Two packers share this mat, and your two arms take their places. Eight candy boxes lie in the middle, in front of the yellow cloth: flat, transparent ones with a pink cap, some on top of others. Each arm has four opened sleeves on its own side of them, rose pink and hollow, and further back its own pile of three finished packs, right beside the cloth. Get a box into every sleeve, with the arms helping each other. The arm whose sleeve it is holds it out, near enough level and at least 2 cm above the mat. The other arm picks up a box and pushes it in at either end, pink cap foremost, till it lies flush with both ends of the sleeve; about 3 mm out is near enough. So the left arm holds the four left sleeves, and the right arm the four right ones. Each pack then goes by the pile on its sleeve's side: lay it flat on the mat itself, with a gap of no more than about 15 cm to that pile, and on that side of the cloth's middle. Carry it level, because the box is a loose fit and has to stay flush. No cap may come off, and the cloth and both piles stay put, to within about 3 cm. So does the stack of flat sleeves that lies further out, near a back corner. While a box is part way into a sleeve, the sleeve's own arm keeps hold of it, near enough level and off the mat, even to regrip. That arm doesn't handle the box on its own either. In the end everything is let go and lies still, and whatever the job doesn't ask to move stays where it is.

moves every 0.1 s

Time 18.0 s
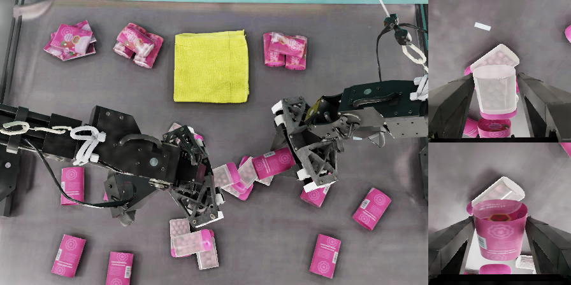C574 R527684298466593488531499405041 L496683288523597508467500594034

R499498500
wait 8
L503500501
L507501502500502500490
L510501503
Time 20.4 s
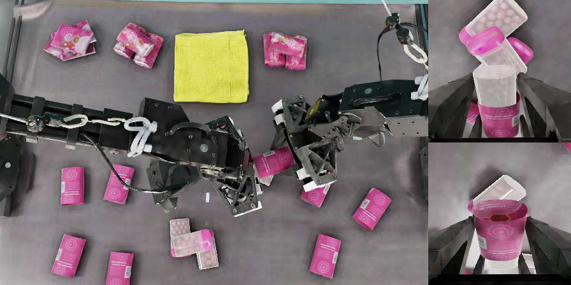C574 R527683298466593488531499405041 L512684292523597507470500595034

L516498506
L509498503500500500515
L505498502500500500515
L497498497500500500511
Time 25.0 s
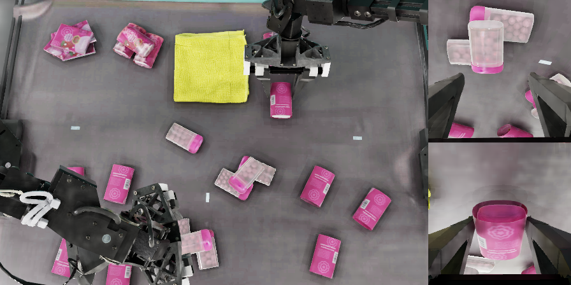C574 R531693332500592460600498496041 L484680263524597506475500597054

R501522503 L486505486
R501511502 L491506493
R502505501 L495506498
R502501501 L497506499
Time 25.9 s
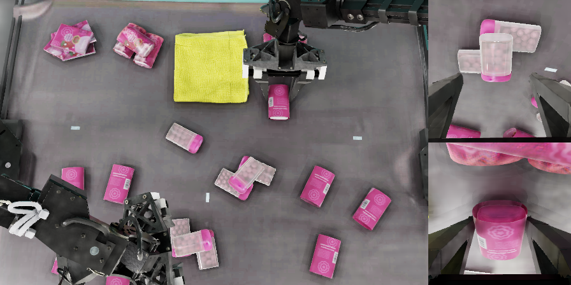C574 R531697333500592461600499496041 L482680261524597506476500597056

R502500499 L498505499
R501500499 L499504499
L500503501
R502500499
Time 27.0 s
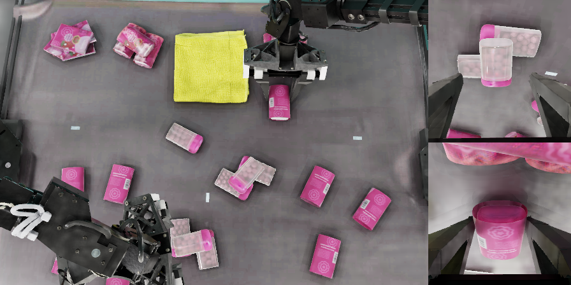C574 R531697333500592460600498496043 L481682261523597507476499597056

R499499500501499501517
R499492501501500501512
R498484502
R502467496500502501500
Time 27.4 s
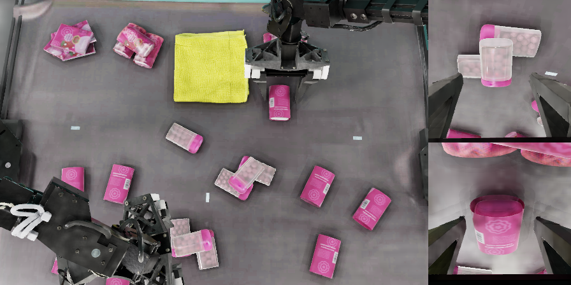C574 R532695333500592460600498496056 L481682261523597507476499597056

R505455491501505501500
R515465468501513501500
R525484448501519500500
R528497435501521501500
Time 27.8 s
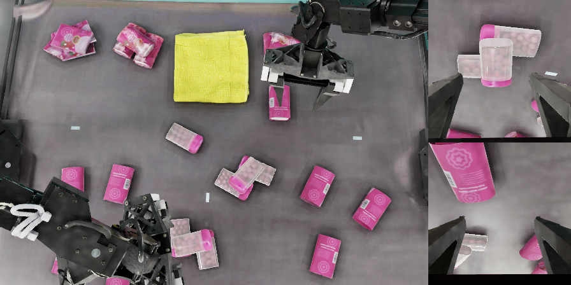C574 R538685321494592462598498479056 L481682261523597507476499597056

R529501431502521501500
R528503437501521501500
R526503442501519500500
R520504459500514500500
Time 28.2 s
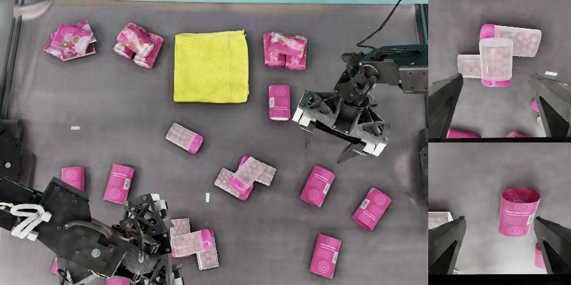C574 R548685300484593467589499455056 L481682261523597507476499597056

R513504471500509500500
R507504486500505499500
R502503494
R501503498
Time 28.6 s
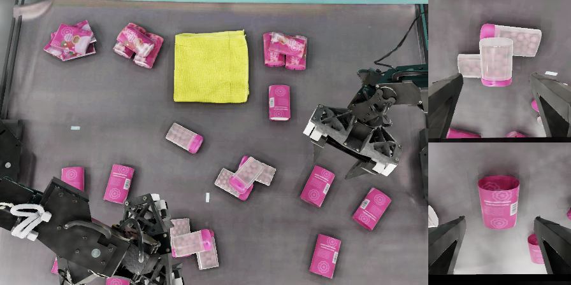C574 R551685295482593468587500450056 L481682261523597507476499597056

R500503499
R501504499
R500503499
R500503499
R500503499
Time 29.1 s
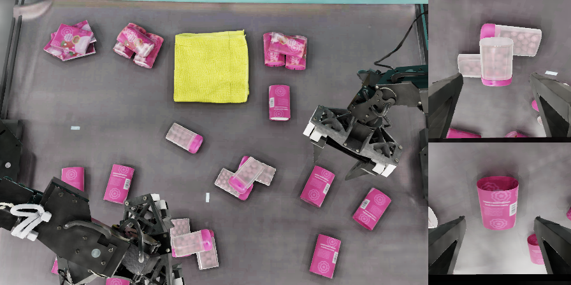C574 R551686295482593468586499450056 L481682260523597507476499597056

hold
hold
hold
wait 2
R497506498500499501500 L500509500500501500500
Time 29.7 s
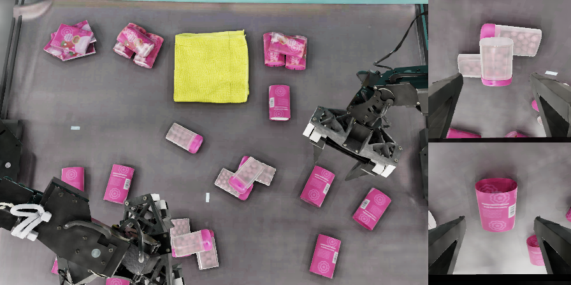C574 R551686295483593468586499450056 L481682260523597506476499597056

R495513497 L502516500
R493523493500498501500 L504528501500502500500
R494530489 L504536504
R497526490 L503532505
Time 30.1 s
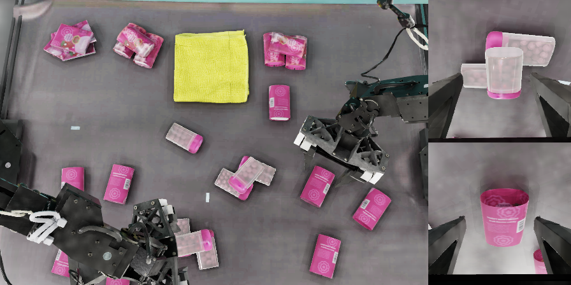C574 R548694292482593468587500451056 L484689259525597505478500598056

R499519492 L501524507
R501510496 L499514505
R503505497 L498509505
R503502498 L498506505501499502491
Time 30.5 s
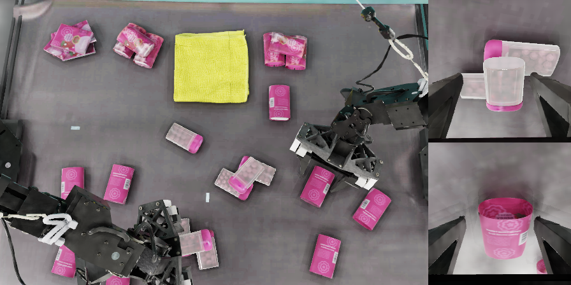C574 R547697291482593468587500451056 L484693260525597505479500598055

R504502498 L497505506501499502491
R503501499 L497505505501499501494
L499503505
L498503503
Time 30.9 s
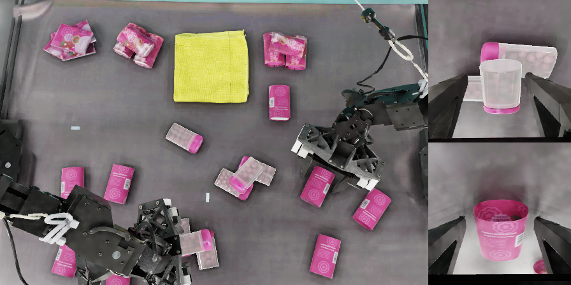C574 R548697291483593468587499451056 L484693260524597506479500598048

L498503502
R500500500500500500473 L498503502500499501477
R501500500500500499474 L499501501500500501477
R500499500500500500484 L500500501500500500487
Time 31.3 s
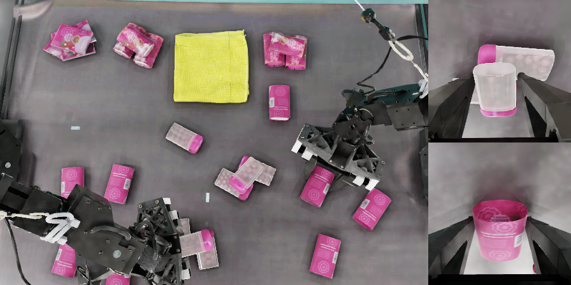C574 R548698291483593468587499451041 L484694261524597506478499598034

R500500500500500500490 L500500500500500500491
R500500500499500500490 L500500500500500500491
R499499500500500500490 L499500500500500500491
R499491501 L500492500
R500483500 L500484500
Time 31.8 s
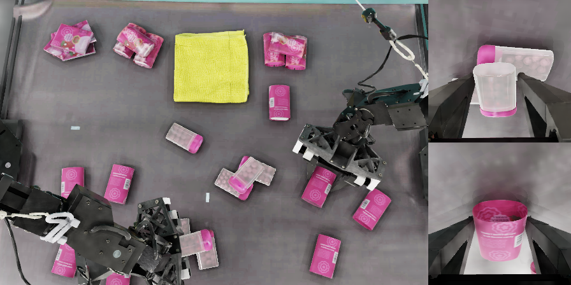C574 R549697291484593467587498451041 L483694261523597507478499597034

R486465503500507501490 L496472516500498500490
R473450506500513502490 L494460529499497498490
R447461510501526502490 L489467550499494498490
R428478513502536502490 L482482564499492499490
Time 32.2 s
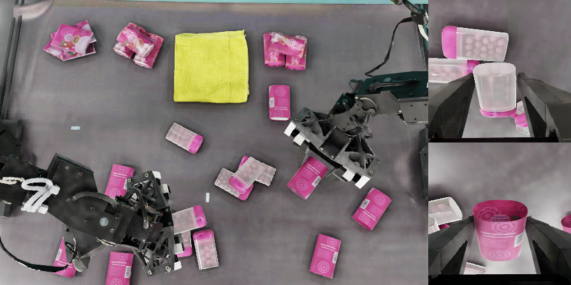C574 R538685293477593472572497431041 L480685273522597507473499596034

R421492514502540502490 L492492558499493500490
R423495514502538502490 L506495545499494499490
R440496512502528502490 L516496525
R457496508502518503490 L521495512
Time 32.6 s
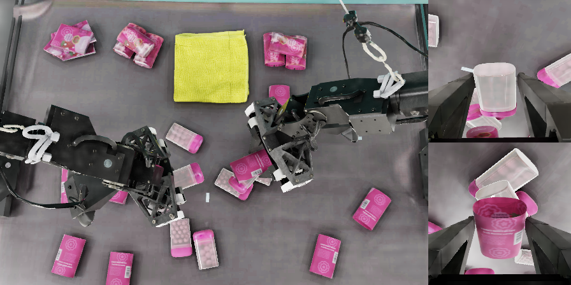C574 R516685297469594485536497407041 L481684288521597508466499594034

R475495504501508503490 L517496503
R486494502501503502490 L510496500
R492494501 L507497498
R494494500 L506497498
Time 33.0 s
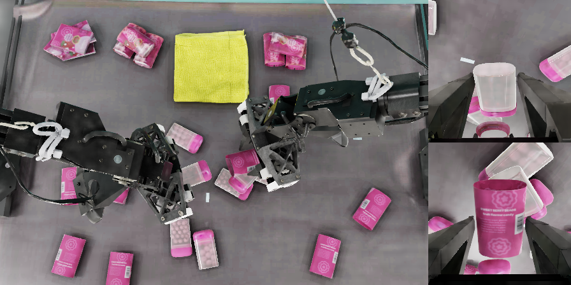C574 R513685298468594488531498405041 L483684289521597508466500594034

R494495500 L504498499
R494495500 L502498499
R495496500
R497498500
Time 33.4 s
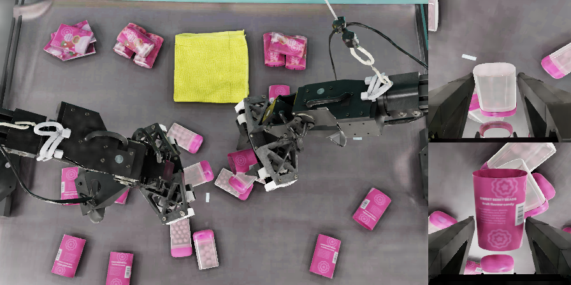C574 R512684298467594488531499405041 L484684289522597508467500594034

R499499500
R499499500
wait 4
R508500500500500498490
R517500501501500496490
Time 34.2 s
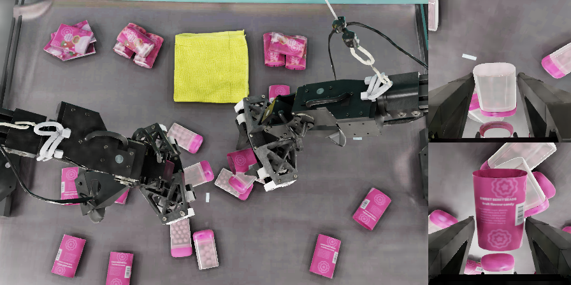C574 R512683298467594488531499405041 L484684289522597508467500594034

R539500503504500489490
R558500505506500484490
R565504505506500482490
R563509505506499482490
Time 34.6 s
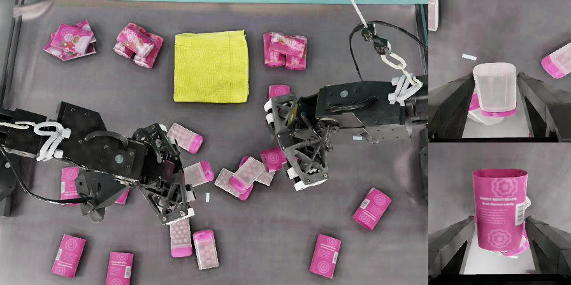C574 R529684300484599494530499405041 L484684289522597508467500594034

R543521503504499488490
R525532501503499493490
R513531500501500497490
R509526500
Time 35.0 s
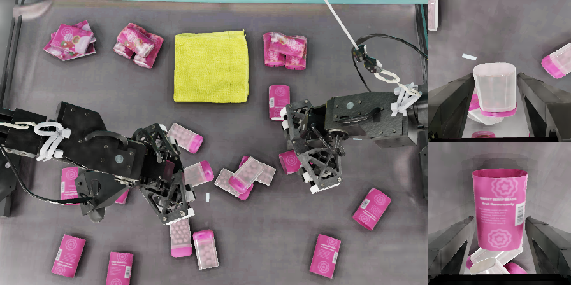C574 R537692300491600497531500405041 L484684289522597508467500594034

R507517500
R507510500
R508507500500500498517
R508506500500500497517
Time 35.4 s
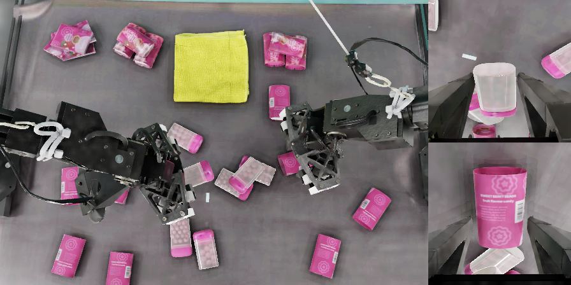C574 R537694300490600498531501405050 L484684289522597508467500594034

R507505500500500498512
R507505499
R506504500
R503502500
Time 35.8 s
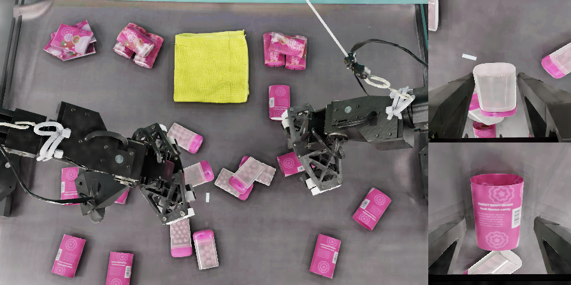C574 R538695300492600497531500405056 L484684289522597508467500594034

R501501500
R501495500
R501489500
R502476501
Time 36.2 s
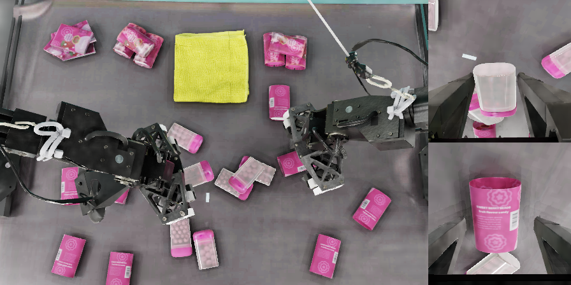C574 R539694300494600497531499405056 L484684289522597508467500594034

R501464501
R499465503
R497472503
R495482502
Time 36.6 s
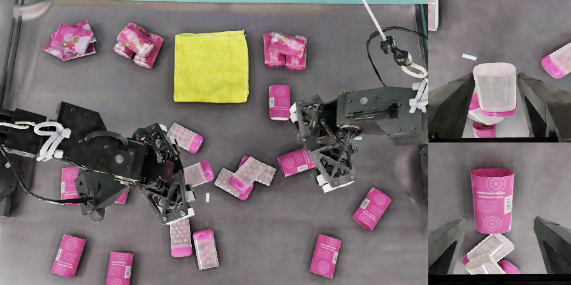C574 R541685300494600497532499405056 L484684289522597508467500594034

R495488503
R494492502
R494493503
R494493502
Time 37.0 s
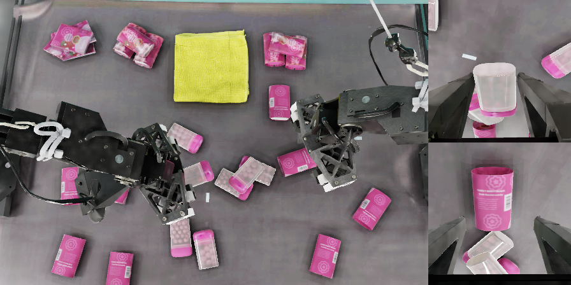C574 R541684300494600497532499405056 L484684289522597508467500594034

R495493503
R496495502
R497497502
R499499501
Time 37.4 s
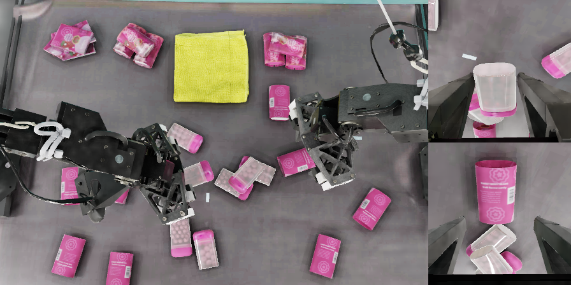C574 R540683300492600497531500405056 L484684289522597508467500594034

hold
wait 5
R503502501498500503500
R507502502497500507500
R517508506495500514500
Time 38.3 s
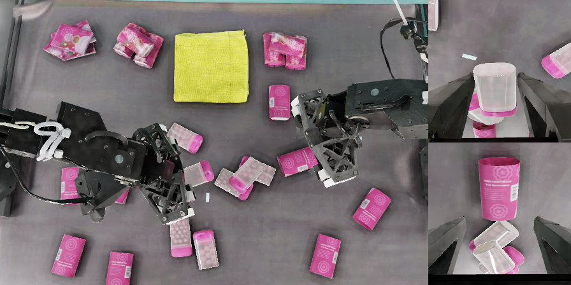C574 R540683301485599495532500405056 L484684289522597508467500594034

R524513507493500519500
R522512506493501517500
R518510504494502512500
R512508499496502506500
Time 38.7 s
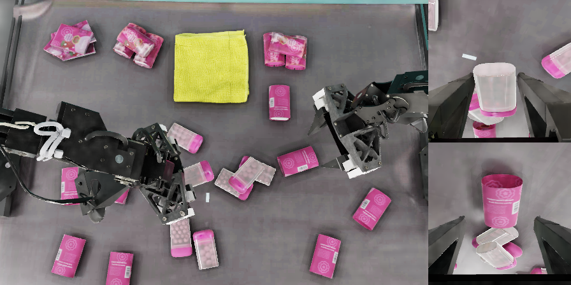C574 R546684304466593489532500405056 L484684289522597508467500594034

R508507498498502501500
R506506497
R505506497
R505505497
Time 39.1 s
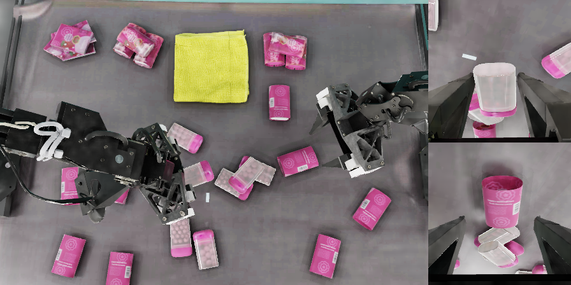C574 R546685304464593489531500405056 L484684289522597508467500594034

R505505497
R504505497
R502503498
R501503499
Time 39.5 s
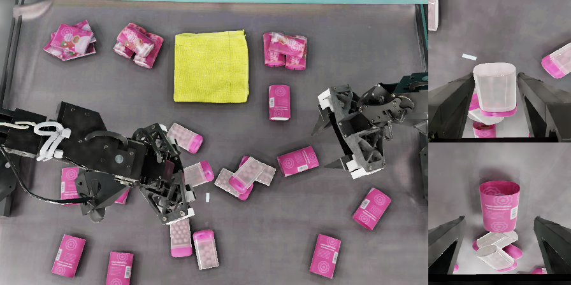C574 R547686304465593488531500405056 L484684289522597508467500594034

R501502499
hold
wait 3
R495507499
R490513498
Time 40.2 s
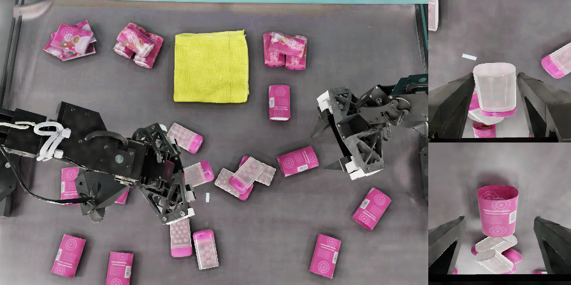C574 R547688303467593488530499405056 L484684289522597508467500594034

R484522496
R481528496
R482522498
R486515500
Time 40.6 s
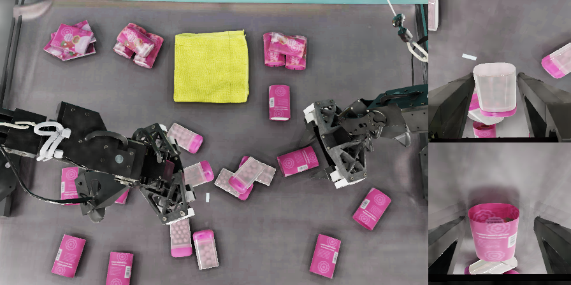C574 R543697301468594488531498405056 L484684289522597508467500594034

R489505501
R493500501
R494497502
R495497501
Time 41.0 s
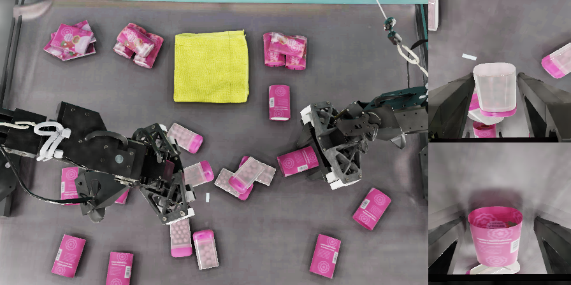C574 R542698301467594488530498405056 L484684289522597508467500594034

R495497501
R495497501
R497498501
R498498501500500501474
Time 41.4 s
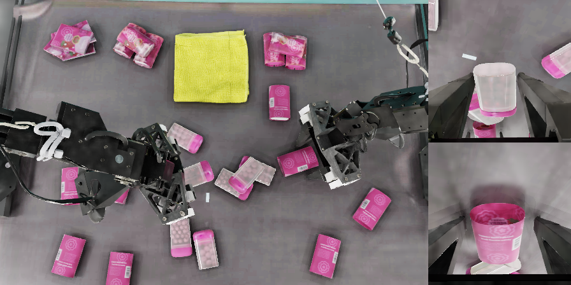C574 R541698302466593488531499405051 L484684289522597508467500594034

R498498501500500501474
R499499501500500501484
R500499501500500501490
R499499501500501501490
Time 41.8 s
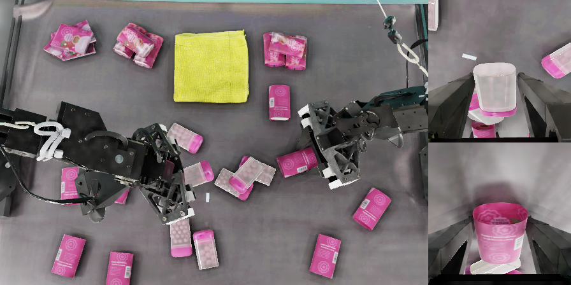C574 R541698302466593488531499405041 L484684289522597508467500594034

R500500501500501500490
R500492500 L505500504500499500490
R500484500 L508500509500497500490
R494467505500498500490 L518501521500493500490
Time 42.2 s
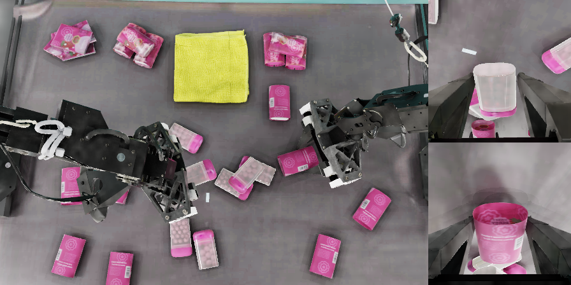C574 R541694302466593488530499405041 L486683290523597508465500594034

R486453512500496500490 L525503531500490501490
R472463525501493500490 L530503531500491501490
R461480536501491500490 L530503526500494501490
R466494532501493499490 L525504517
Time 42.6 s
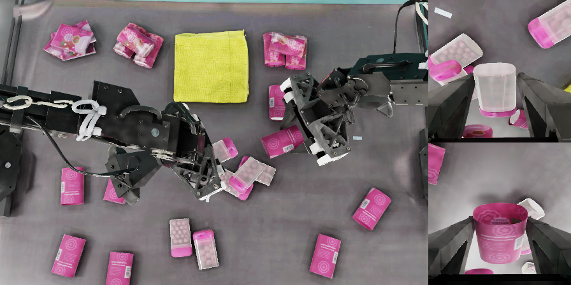C574 R531683310467593485538499408041 L496683299522597510457500590034

R475499524500495499490 L520504512
R487500511 L512503507
R494500506 L505503505
R498500502 L501503503
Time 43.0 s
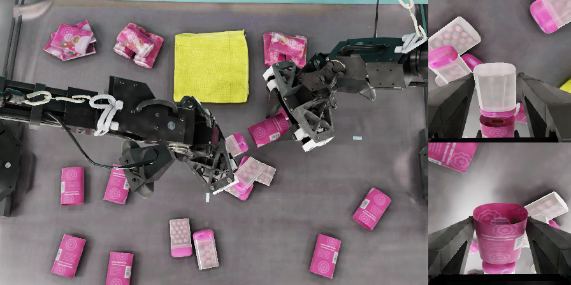C574 R526683313468593484542499409041 L500683301521597510457500590034

R499500502 L501502502
L501503503
L501503503
R500499502 L501502502
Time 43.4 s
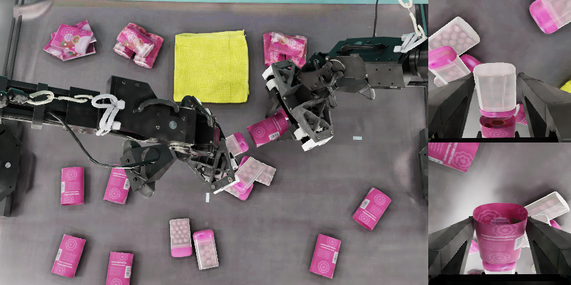C574 R526683314468593484542499409041 L500684301521597510457500590034

L500501502
hold
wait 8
L499500500500501500490
L498499500500502500490
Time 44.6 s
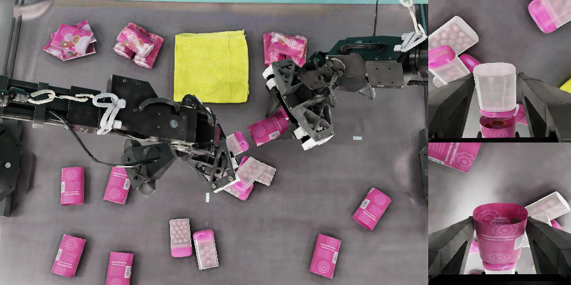C574 R526683314468593484542499409041 L500684301521597510457500590034

L497498500500503500490
L497497501
L500497502
L504497504
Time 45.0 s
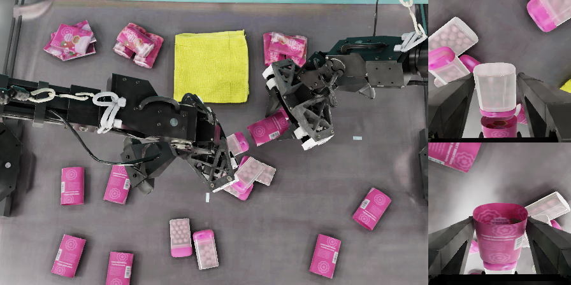C574 R526683314468593484542499409041 L500683302521597510459500591034

L504497503
L503498502
hold
hold
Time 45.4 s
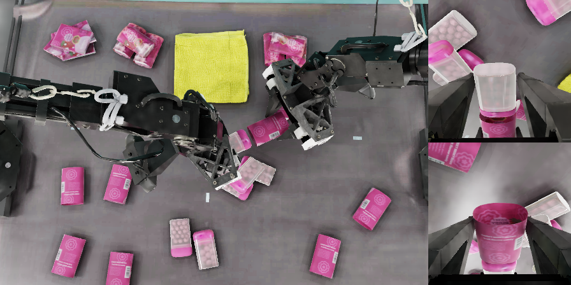C574 R526683314468593484542499409041 L501683302521597510459500591034

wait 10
L502501501
L505500502500501500490
L508499503
L510497505
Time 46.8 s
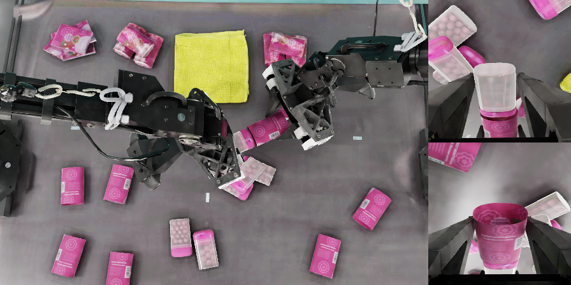C574 R526683314468593484542499409041 L503683303521597509460500592034

L513499506
L516501507
L520500509
L521499510
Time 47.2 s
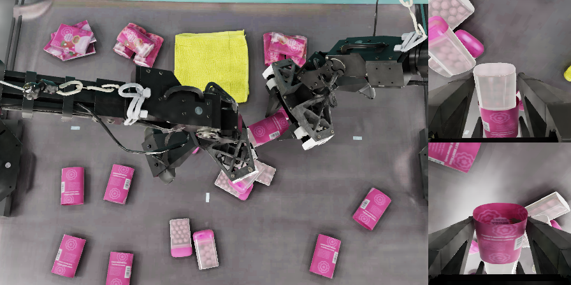C574 R526683314468593484542499409041 L509683306521597509461500592034

L518499509
L514499507
L509498504500500499515
L504499502500500500515
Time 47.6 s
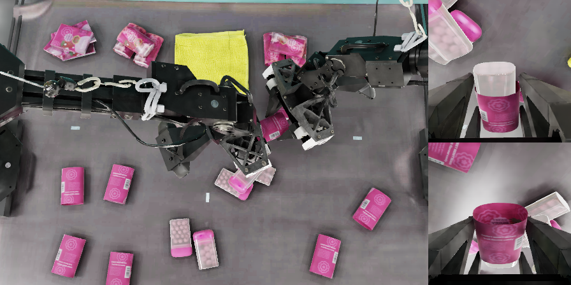C574 R526683314468593484542499409041 L513683308521597509460500592042

L496500496500500500511
L490501491
L483500488500498499500
L479494485
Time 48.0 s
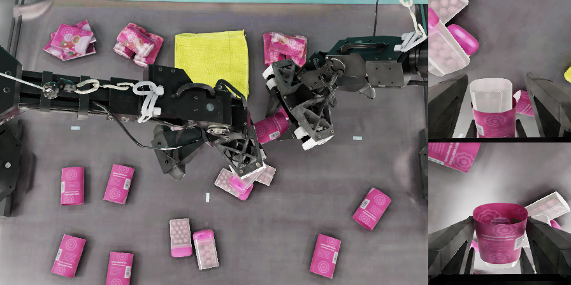C574 R526683314468593484542499409041 L510686307520598510459499591048

L484492486501499498487
L489492490501499499487
L498494496500500499478
L505493502500500499484
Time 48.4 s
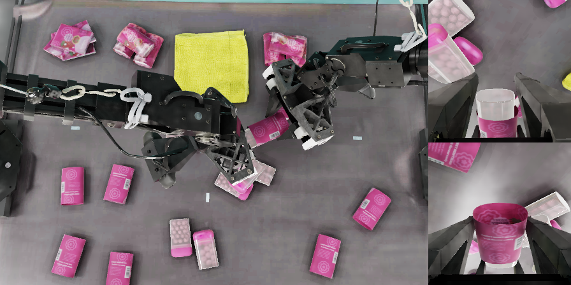C574 R526683314468593484542499409041 L507685305520597510458499591026

L509493504500500499491
L513495506
L514499507
L514499507
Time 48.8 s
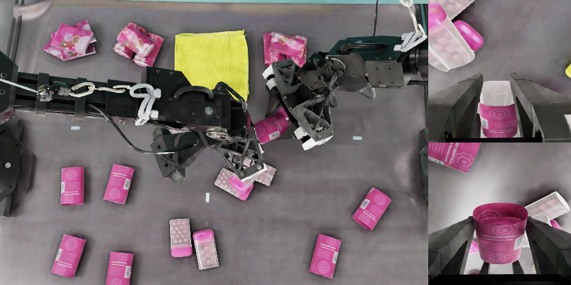C574 R526683314468593484542499409041 L511684306520597510458499591021

L512499506
L511498505
L509498504
L508497503
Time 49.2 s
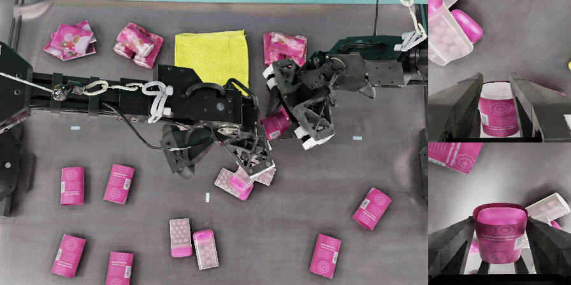C574 R526683314468594484542499409041 L514685308519598510458499591020

L501496500
R499500498 L493496498
R499500499 L493496498
L494495498
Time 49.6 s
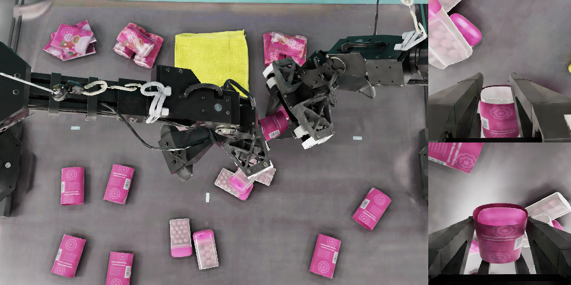C574 R526683314468593484542499409041 L513686307519598510458499591020

L497493498
L498492498
L498493498
L498492498
